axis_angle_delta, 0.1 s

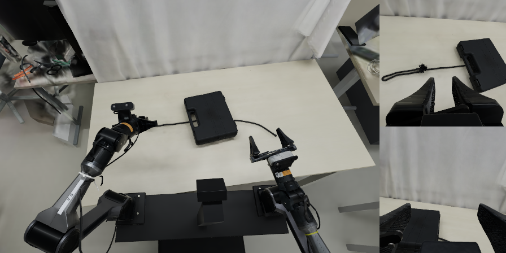R 191 -259 277, 97 22 8, 21 -97 7, 100. L 281 200 277, 66 -20 -72, -6 -97 22, 26. Camera -102 25 956, 45 -1 -89, -5 -100 -1

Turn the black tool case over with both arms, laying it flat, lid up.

left position: 4.0 -5.8 -2.3; rotation: -0.05 0.97 0.23 11.6; gripper: 2.6
